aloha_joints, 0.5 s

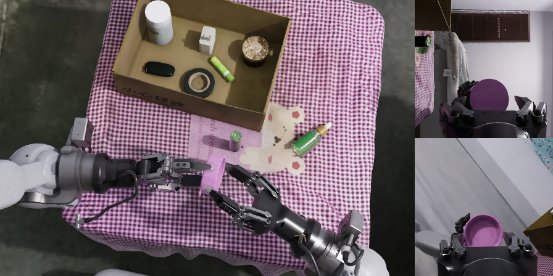R joints -61 68 3 61 55 12 -74, 368 -4 187, 33 91 27, 82 -12 -56, 68. L joints 28 -48 58 -68 -114 26 61, 370 5 191, 17 -98 9, -2 9 100, 87. Camera 125 -39 1172, 30 6 -95, 20 -98 0
[0.486, -0.833, 1.007, -1.196, -1.990, 0.450, 1.064, 0.99, -1.070, 1.187, 0.044, 1.064, 0.968, 0.212, -1.300, 0.77]

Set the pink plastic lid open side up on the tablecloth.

[0.507, -0.689, 1.016, -1.259, -1.967, 0.416, 1.076, 1.00, -1.046, 1.128, -0.020, 1.140, 0.961, 0.145, -1.199, 0.63]
